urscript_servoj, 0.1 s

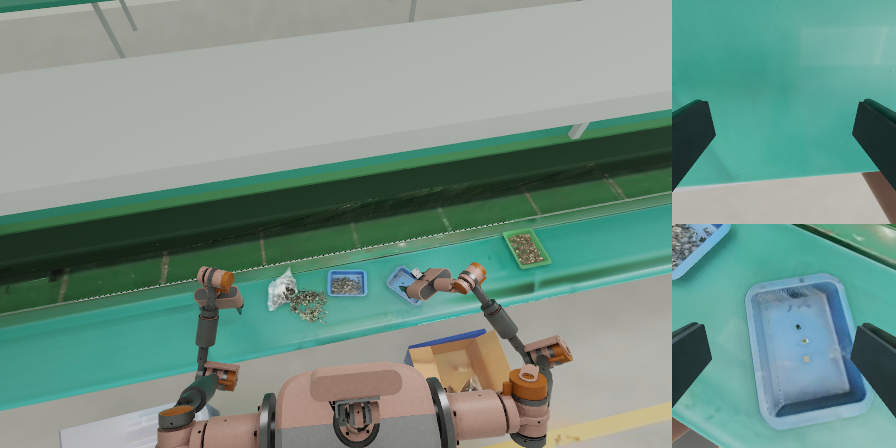R joints 133 -53 -121 -105 54 85 5, 491 -275 106, 47 33 -82, 56 -83 -1, 78. L joints -114 -85 104 -109 -13 132 -19, 446 409 87, -2 0 -100, -1 -100 0, 78. Camera -81 31 1386, 56 -3 -83, -9 -100 -2
servoj([2.3203, -0.9290, -2.1066, -1.8299, 0.9440, 1.4884, 0.0794]) # right
rq_move(0) # right
servoj([-1.9819, -1.4872, 1.8110, -1.9091, -0.2337, 2.3038, -0.3326]) # left
rq_move(0) # left

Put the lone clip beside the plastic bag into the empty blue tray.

servoj([2.3217, -0.9241, -2.1012, -1.8421, 0.9481, 1.4961, 0.0826]) # right
